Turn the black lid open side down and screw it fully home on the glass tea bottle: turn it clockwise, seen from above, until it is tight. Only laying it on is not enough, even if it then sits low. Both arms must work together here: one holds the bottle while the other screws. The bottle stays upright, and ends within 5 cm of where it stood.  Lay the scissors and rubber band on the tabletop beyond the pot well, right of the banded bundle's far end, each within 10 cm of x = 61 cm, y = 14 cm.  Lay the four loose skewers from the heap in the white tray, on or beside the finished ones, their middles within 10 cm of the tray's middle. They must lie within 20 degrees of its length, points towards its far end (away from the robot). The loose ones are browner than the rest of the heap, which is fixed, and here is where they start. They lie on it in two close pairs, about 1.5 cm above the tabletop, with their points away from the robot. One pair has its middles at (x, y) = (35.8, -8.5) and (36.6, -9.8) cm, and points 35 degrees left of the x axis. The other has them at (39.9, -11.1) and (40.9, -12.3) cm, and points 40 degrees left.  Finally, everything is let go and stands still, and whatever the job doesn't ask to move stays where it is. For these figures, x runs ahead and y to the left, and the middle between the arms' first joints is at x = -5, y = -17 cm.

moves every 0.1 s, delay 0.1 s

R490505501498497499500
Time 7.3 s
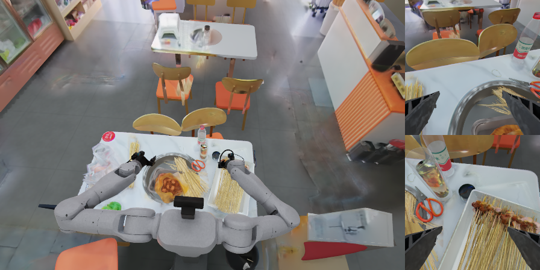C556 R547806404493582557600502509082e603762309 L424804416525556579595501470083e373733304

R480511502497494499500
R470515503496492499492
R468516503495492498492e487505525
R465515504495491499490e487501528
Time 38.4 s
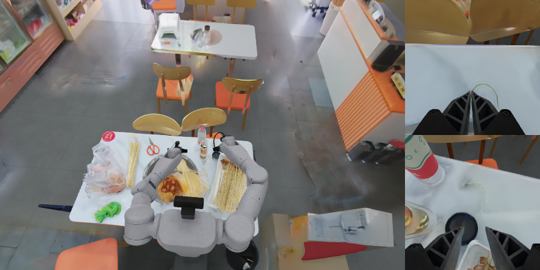C556 R542834445492591541598500519026e574747351 L466851457503572569600500496001e431781345

R498501505 L498496503
R498501504 L498497503
R498501502 L499497502
L499498501
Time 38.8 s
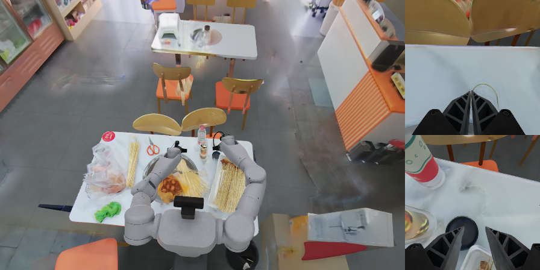C556 R541834447492591541598500519026e572747352 L465850458503572569600500496001e431781345

hold
hold
hold
R499510502501495500500 L489501503
R498518504502491500500 L479501505
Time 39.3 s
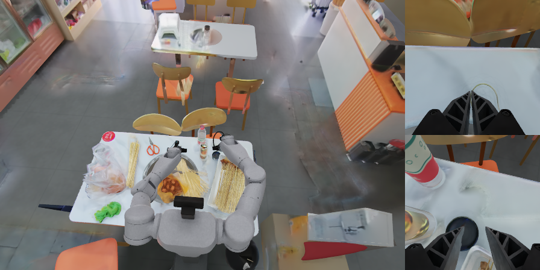C556 R541835448490590542598500522026e570748352 L464850458503572569600500496001e430780346

R499527504501489500507 L468501508
R498530505501488500507 L466501508
R499528504501493500500 L464502508
R498524503 L465503508
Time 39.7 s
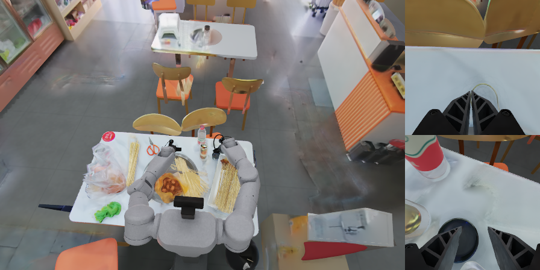C556 R541845450484589542593501536033e563753353 L452851461503572569600499496001e426778346

R497519503 L469505508
R497515502 L472507507
R497509501500500499467 L478510504
R498504500500500499467 L482512503
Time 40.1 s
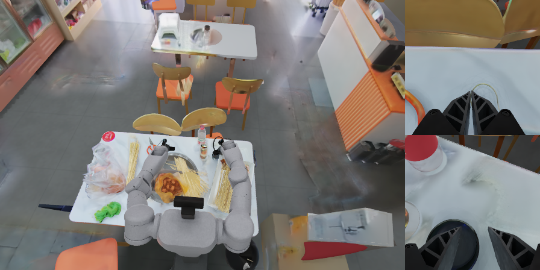C556 R540851450484589542593500536027e555758354 L442853463503572570600499496001e424776348

R499501500500500500481 L490512501
L497510501
L500505500500500500518
L502501500500500500518
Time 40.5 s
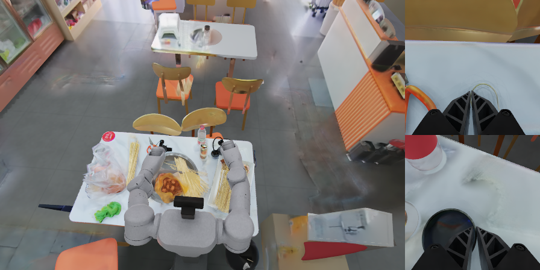C556 R540851451484590542593500536003e553759354 L437857464502572569600500497003e426775349

R499495500 L502500500500500500513
R499490501
R500481502 L501496496
R501475504 L501491492
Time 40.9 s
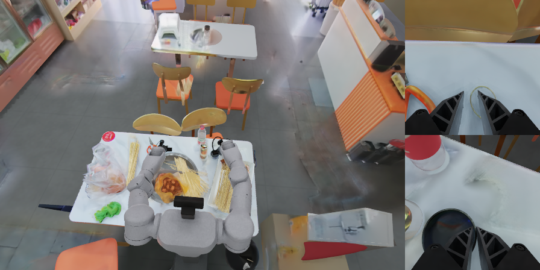C556 R539850450484590541593500536003e556757354 L437857463502572569600500497018e425776348

R500468505 L499483486
R500465505 L498478481
R500466505 L499476480
R501469505 L499477481
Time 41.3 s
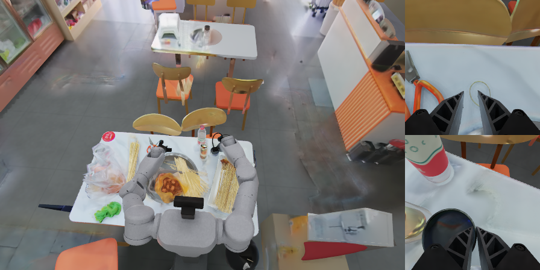C556 R538839451484590541593500536003e563750354 L437849458502572569600500497018e416778342

R501481504 L500487489
R501491503 L500497496
R501498501 L500502498
R500498501
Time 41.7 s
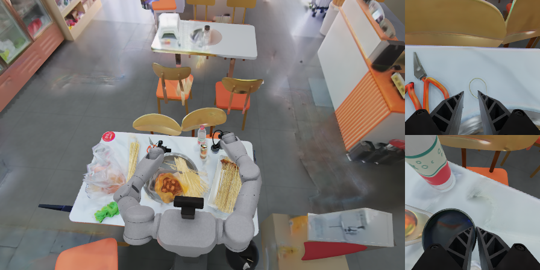C556 R538833452484590541593500536003e566746354 L437845454502572570600500497018e411779338

R501498501
R501498501
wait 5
R500492492 L503491495
R499484484 L507482490
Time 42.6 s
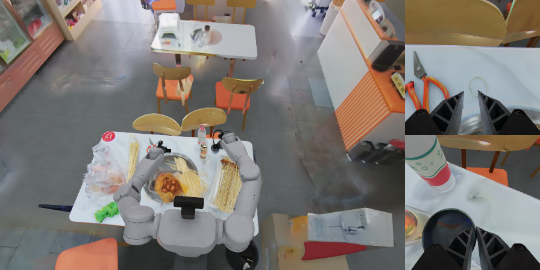C556 R539832451484590541593500536003e568745354 L437844454502572569600500497018e410779337

R500476479503498503498 L512475487498501494508
R501473477506496505498 L513473485495501489508
R504475478510494507498 L510470486493500487510
R503478481513492509498 L511470487493500485506
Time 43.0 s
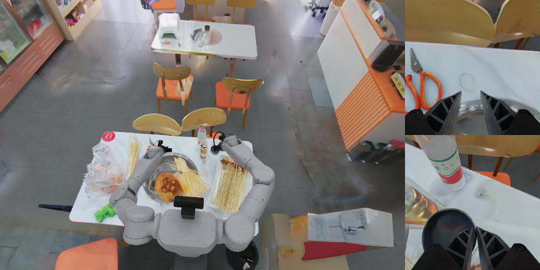C556 R537822443476584548591503541003e584740345 L443834447512576563599487497028e406778334

R503480480513491510498 L510470487493500484508
R502481480513491510498 L509472486492500484505
R501481481513491510498 L510472487492499484507e485487500
R499482480512491510498 L511472487492499484505e483483501
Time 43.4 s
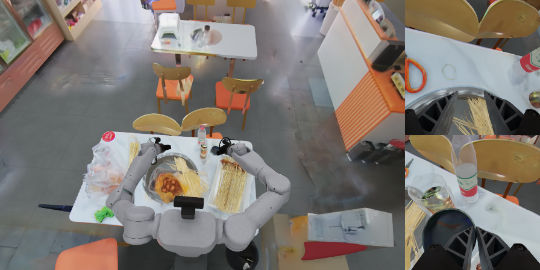C556 R536814437458571557584506553003e595739335 L448824441529578555594465499036e403777332

R497482482512491509498 L508471488493500485508
R494482483512491509498 L510471488493500484506
R491482485512491510498 L511471488492500484508
R489482487513491510498 L513473487492500485505e487483501
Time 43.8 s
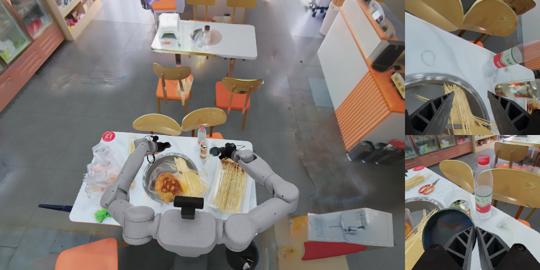C556 R533804430441552562575507566003e602739327 L453813435548575546583444505045e398772332

R486482490513491510498 L513472489492500485507e485480501
R484483490512491510498 L511474488492500486505
R483483493513491510498 L513475489492499485508
R482484495513491509498 L515474489492499484505
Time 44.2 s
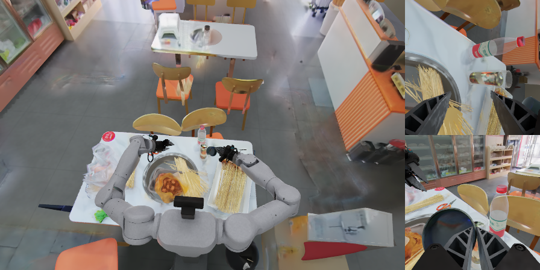C556 R527795426426529561564504576003e603742324 L460802429565567537567427513054e394767332

R478486497512491509498 L516474489492500484507e493490499
R476486499513490510498 L516475488492500484505e493490499
R476487500513490510498 L516477489492500485508
R476488500512490510498 L518477489492500485506
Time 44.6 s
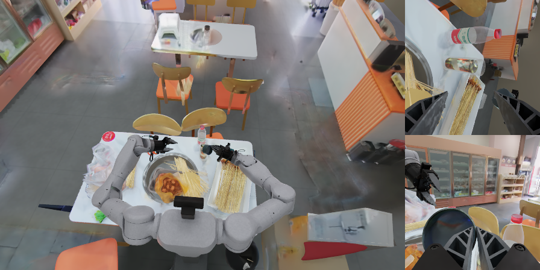C556 R519787425415504552552496585003e598747329 L468790424581550529545414523063e391765331

R475487500512490510498 L519478488491500485508
R474487501513491510498 L520478488491500484505
R475488501512491509498 L519479488491500485507
R478491500510492508498 L518481489492500486505
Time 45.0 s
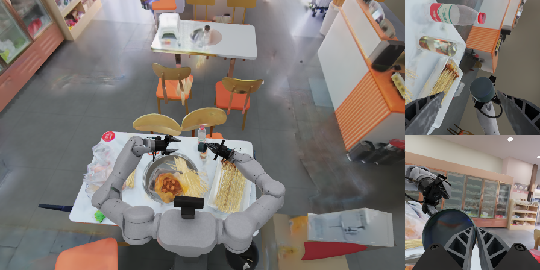C556 R510780425409483538541486590003e590753336 L476781419590536523527410535072e395770330

R486495501506496505498 L515484493495499488500
R487496500505496505498 L513483496496498487500
R488494500506495505498e482518506 L511485495496500490500e554533500
R488496501504497504498e484517504 L510486497497500491500e545523501
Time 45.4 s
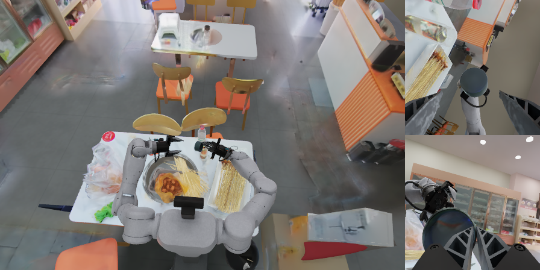C556 R506777425409474531536481591003e584758340 L480777416594527522517410540075e410784329

R490497501503498504499 L506490500498499493500
R491497499504497503499 L502497500
R492496500504497503499
R493498500503498503499
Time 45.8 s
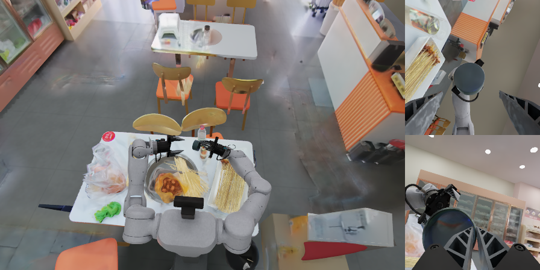C556 R503775425409468525533477591003e578762342 L482774416595521522510410542075e420789329

R493498500502498503499
R493498500502498502499
R495499500e490509500
R495499500502499502499e490510500
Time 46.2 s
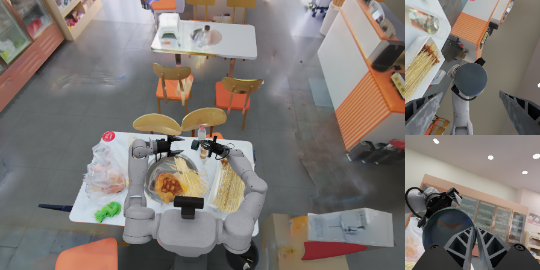C556 R500774425409465521531474592003e574764343 L482774416595521522510410542075e420790329

R496498500502499503499
R494500500502498502499
R496500500
R497500500
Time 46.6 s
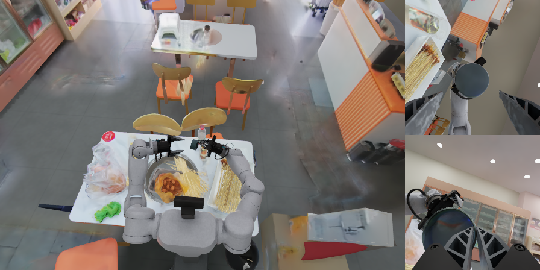C556 R499773425410461519530473591003e571766344 L482774416595521522510410542075e420790329

hold
R499501499
R500502499
hold
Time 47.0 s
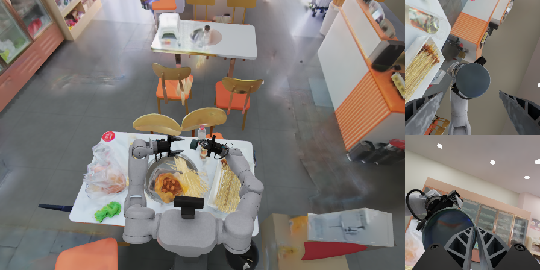C556 R499773425410461519530473591003e570766344 L482774416595521522510410542075e420790329

hold
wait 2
L508501502
L516503504
L523504504e499497504
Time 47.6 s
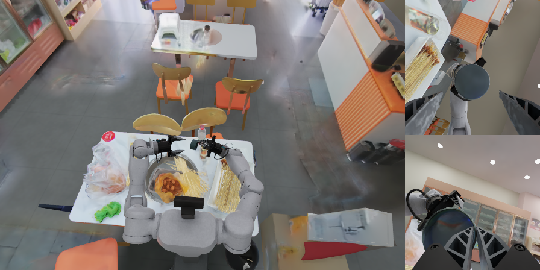C556 R499773425410461519530473591003e570767344 L485775417595521522510410542075e421790330

L526504505e498496505
L522508504
L520504504
L516502503
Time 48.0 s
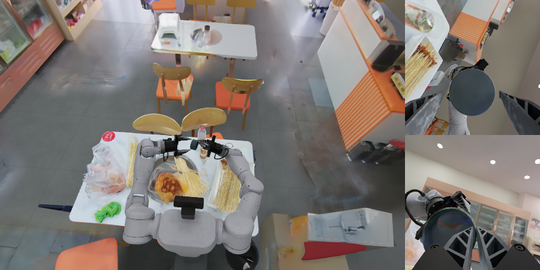C556 R499773425410461519530473591003e570767344 L494777419595521522510410542075e423789331

L513501502
Re499506496 L508501501500500500460
Re499507496 L504500500500500500460
L501499500501501500460
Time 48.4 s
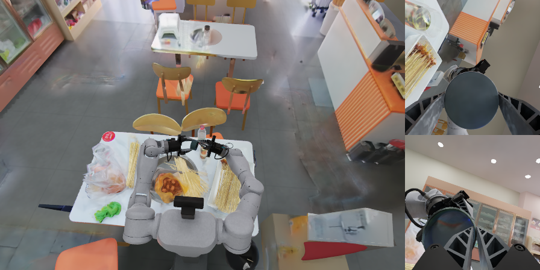C556 R499773425409462519530473591003e570767344 L497777419595521522510410542063e425790332

L500499500501501500460
R499500500500500500517 L501499500500500500460
R499500500500500500517
R500500500500500500512
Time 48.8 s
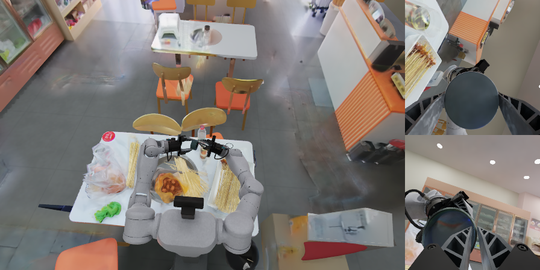C556 R499773425410461519530473591017e570768343 L497777419595521522510410542063e425790332

hold
R510500497
R519500493
R528505491499502499500 L502504500503500508490
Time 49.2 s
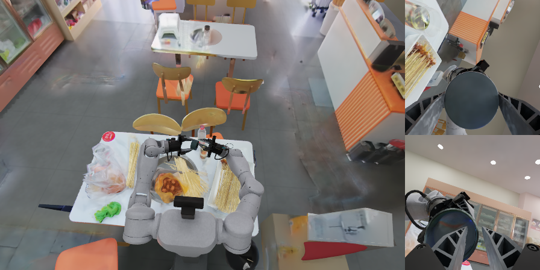C556 R501773424410461518530473592018e571768342 L497777419595521522510410542063e425789332

R530511490498503499500 L504508499506500515490
R522520492495510499500 L506506498507500518490e488490508
R512524495492516499500e531509465 L506507499507500518490e486488510
R504529491491516498500e527510464 L505507499507501519490
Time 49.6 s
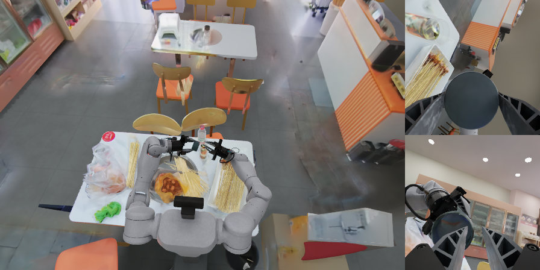C556 R509779422412464533542478588018e581770334 L499781419588541525531412535063e423787335

R503527494491517499500 L506507499507500519490
R500527494490516499500 L507505500507500518490
R498528494490516499500 L508505499507501518490e490483515
R498528494491516499507 L508505500507500518490e488480517
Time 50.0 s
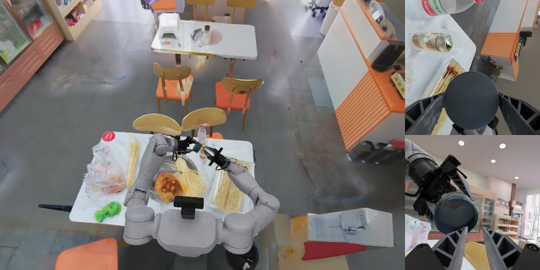C556 R509788421422470555561487579018e588772324 L501784419576559528551419529063e421783339

R498528494491516499507e503511478 L505507500508500519490
R498527494490516499514e500513480 L507506499507501519490
R498526495490517500510 L509504499507501518490e501479519
R497526495491517499515 L510503500507500517490e500476520
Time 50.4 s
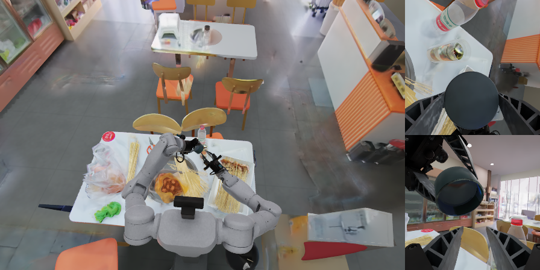C556 R509801420441482579580496560033e589777316 L505788419556575535573435521063e421776346

R495526495491516499511 L505505502508500519490
R494527494491516500515 L507505501507500519490
R494527495491516500510 L511504499506501518490e512476520
R493527495491516500515 L510505499507501518490e511472521
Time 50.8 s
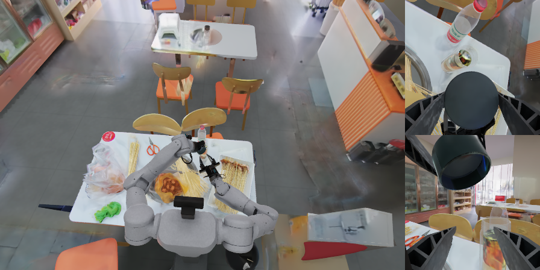C556 R509812420462494593593500538051e585782313 L507791419534584542588456517063e424768353

R493525496491516500511 L506504502508500519490
R493525498491516500516 L508505501507500518490
R493525501491516500511 L510505500506500518490e520463520
R496523507491516500514 L508504501506500517490e518453520
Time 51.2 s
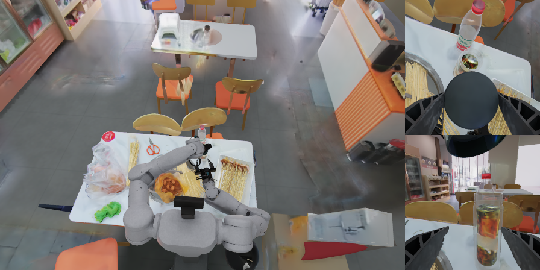C556 R508821419483506598599502517068e578788312 L509794419514586549596476514063e430759360

R498520510492515500509 L505500504508501517490
R498510507496508500505 L503499503505500510490
R498507508496507500500 L504501501503500508490e514477506
R503509511495509499500 L503502501503499509490e516474506
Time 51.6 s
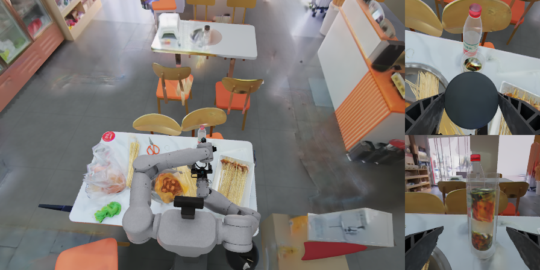C556 R508828422500516599600502499079e568793314 L511795420498584555599493513063e436746365

R500504509498507500500 L503499501503500507490
R500503508498506500500 L501498501502500502490
R502504508497506500500
R501502508498505500500 Le500479502
